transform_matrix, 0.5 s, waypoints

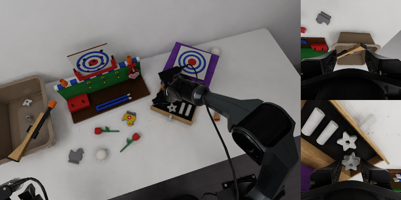R 412 -165 39, 27 2 -96, -11 99 -1, 40. L 199 331 209, 61 12 -79, -17 99 2, 55. Camera 130 -7 767, 37 -11 -92, -30 -96 0
right matrix: -0.957 -0.106 0.272 0.412 -0.104 0.994 0.023 -0.165 -0.272 -0.006 -0.962 0.039; gripper: 0.040
left matrix: -0.777 -0.169 0.607 0.199 -0.120 0.985 0.122 0.331 -0.619 0.022 -0.785 0.209; gripper: 0.055

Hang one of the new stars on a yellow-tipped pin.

right matrix: -0.852 -0.259 0.455 0.429 -0.194 0.963 0.186 -0.122 -0.487 0.070 -0.871 0.072; gripper: 0.034
left matrix: -0.777 -0.169 0.607 0.199 -0.118 0.985 0.123 0.331 -0.619 0.024 -0.785 0.209; gripper: 0.056
